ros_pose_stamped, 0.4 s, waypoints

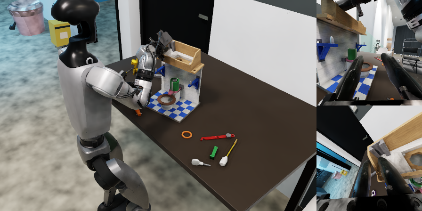R 379 62 260, 86 45 -24, 30 -83 -48, 16. L 253 29 116, 58 -75 32, -81 -58 8, 40. Camera -293 -829 783, 47 65 -60, 81 -58 0
right_pose: {position: {x: 0.3787, y: 0.0616, z: 0.2597}, orientation: {x: -0.789, y: 0.012, z: -0.540, w: 0.293}}
right_gripper: {position: 0.0155}
left_pose: {position: {x: 0.2526, y: 0.0295, z: 0.1160}, orientation: {x: 0.536, y: -0.235, z: 0.711, w: 0.391}}
left_gripper: {position: 0.0398}

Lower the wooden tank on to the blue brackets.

right_pose: {position: {x: 0.3777, y: 0.0616, z: 0.2396}, orientation: {x: -0.794, y: 0.009, z: -0.534, w: 0.290}}
right_gripper: {position: 0.0000}
left_pose: {position: {x: 0.2525, y: 0.0293, z: 0.1159}, orientation: {x: 0.536, y: -0.235, z: 0.710, w: 0.391}}
left_gripper: {position: 0.0403}
